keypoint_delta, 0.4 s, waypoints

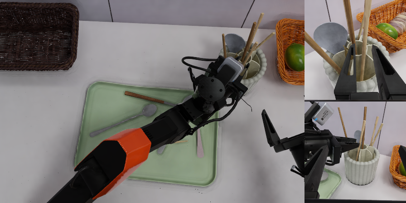R 286 690 230, -33 -7 94, 94 -1 33, 96. L 223 763 368, 65 17 74, 75 -1 -66, 22. Camera 925, 0 94 33, 100 0 0

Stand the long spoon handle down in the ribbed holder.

R501500500496500499504500502 L430458455494552484491541493
